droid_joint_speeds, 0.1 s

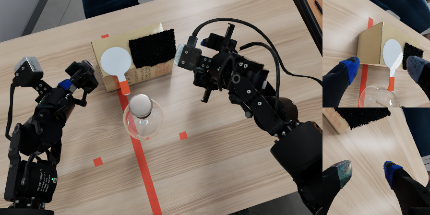R joints 31 30 -33 62 -5 26 -24, 436 -199 127, 68 13 -73, 67 -51 54, 41. L joints -32 -15 29 63 -67 16 28, 455 69 161, 73 -37 -58, 9 -78 62, 63. Camera 132 -14 817, 29 -9 -95, -29 -96 0

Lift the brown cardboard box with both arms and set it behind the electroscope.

done
